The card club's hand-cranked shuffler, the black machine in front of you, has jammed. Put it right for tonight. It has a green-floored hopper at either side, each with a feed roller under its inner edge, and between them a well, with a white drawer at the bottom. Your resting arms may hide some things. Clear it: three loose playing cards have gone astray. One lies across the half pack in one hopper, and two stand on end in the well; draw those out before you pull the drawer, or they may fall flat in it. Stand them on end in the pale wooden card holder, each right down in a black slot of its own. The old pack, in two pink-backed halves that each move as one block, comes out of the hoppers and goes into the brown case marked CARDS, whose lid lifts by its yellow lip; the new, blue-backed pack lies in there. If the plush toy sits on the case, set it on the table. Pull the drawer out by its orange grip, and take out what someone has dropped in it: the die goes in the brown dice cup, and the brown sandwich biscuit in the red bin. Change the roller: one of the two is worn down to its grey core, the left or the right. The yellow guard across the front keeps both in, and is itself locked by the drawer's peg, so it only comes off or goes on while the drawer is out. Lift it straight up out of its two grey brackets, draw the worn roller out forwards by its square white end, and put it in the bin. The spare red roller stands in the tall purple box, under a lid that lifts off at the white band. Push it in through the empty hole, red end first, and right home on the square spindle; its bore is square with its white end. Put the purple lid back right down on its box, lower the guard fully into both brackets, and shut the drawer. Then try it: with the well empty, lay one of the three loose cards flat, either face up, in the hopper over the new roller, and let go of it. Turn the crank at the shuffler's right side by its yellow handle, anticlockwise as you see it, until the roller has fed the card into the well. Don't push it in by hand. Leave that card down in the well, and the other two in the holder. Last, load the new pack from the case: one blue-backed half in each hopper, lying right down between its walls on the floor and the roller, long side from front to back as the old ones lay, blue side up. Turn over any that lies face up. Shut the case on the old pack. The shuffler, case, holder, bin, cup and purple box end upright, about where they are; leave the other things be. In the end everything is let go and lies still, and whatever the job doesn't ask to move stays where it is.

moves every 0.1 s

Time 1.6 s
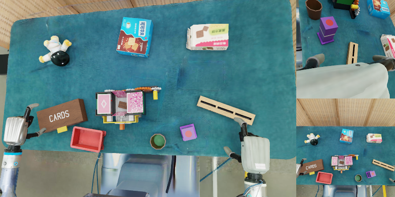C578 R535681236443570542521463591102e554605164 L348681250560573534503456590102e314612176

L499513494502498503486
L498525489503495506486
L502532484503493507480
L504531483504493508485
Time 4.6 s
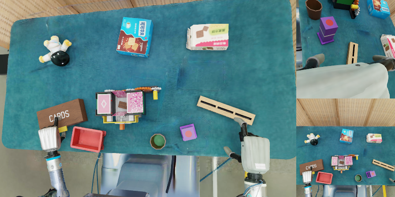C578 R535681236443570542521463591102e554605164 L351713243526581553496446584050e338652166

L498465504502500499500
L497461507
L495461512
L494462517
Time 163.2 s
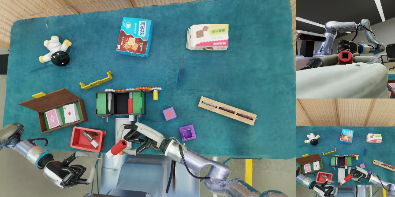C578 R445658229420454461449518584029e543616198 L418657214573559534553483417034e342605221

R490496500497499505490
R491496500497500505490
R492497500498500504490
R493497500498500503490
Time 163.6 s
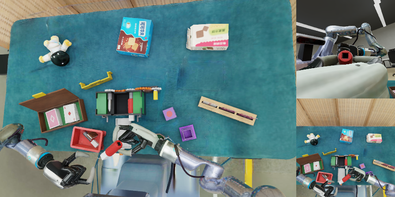C578 R441657229423448462447518583029e542619199 L418657214573559534553483417034e342605221

R493497500498500503490
R493497500498499503490
R493497500498499503490
R496498500
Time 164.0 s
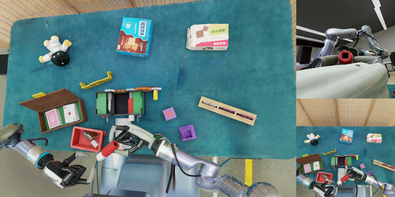C578 R439656229426444463445518582029e540621200 L418657214573559534553483417034e343605221

R498499501
hold
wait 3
L504505504501501500500
L508509507502503499500
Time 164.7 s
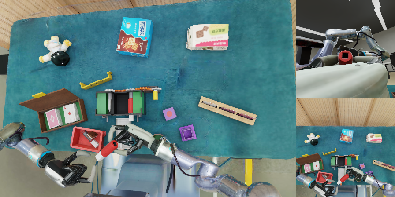C578 R438656229426444463445518582029e540621200 L419658216573559534552484416034e343606222

L507506505
L506504503
L506505503
L506505503
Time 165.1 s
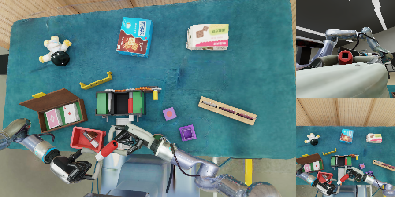C578 R438656229426444463445518582029e540621200 L421660217574558533550484415034e346609223

L503504502
L503504502
L505504502
L506504502
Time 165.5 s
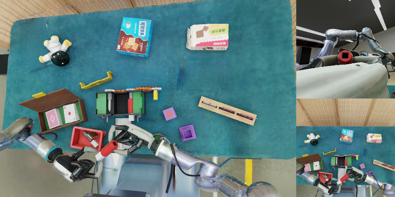C578 R438656229426444463445518582029e540621200 L423661218575558533550484415034e347611223

L505504502
L502503501501500500475
L500502501501500500475
L500501500500500500491
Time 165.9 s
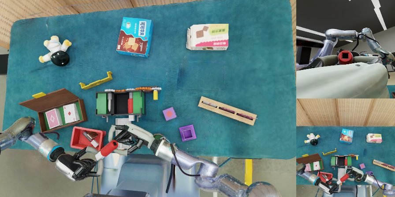C578 R438656229426444463446518582029e540621200 L424662218575557534550484415019e348612223

L500501500500500500492
L500501500500500500492
hold
hold
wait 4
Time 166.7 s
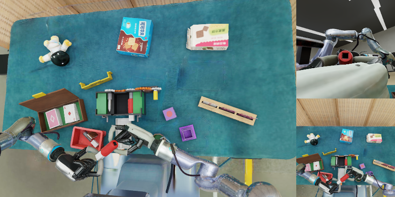C578 R438656229426444463446518582029e540621200 L424662218575557534550484415019e348612223

R500499500500500501520
R500499500500500501520
R500499499500500500511
R500501500500500500505
